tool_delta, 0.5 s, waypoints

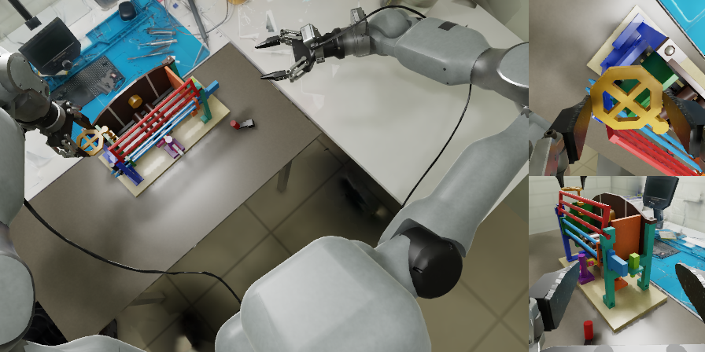R -9 861 509, -97 17 -16, -16 0 99, 80. L -376 841 306, 14 99 1, -1 -1 100, 57. Camera 1074, 0 96 26, 100 0 0

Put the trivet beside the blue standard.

R500500500 L502501513500500500460
